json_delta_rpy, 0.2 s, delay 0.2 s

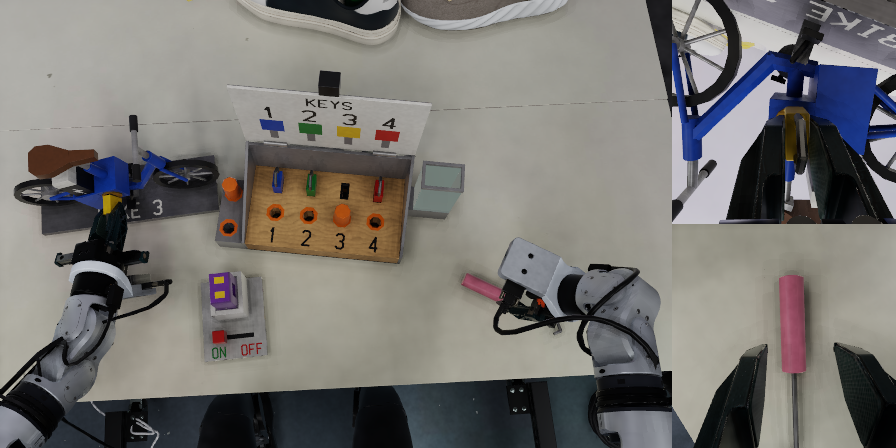R 254 -277 49, 22 44 -87, 88 -48 -2, 39. L 369 238 73, 95 -3 -30, -7 94 -32, 12. Camera 133 -46 835, 27 -1 -96, -3 -100 0

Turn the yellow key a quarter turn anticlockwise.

{"right": {"grip": 0.49}, "left": {"position": {"x": -0.4, "y": -0.2, "z": 0.1}, "rotation": {"roll": -8.1, "pitch": -0.6, "yaw": 0.3}, "grip": 0.00}}
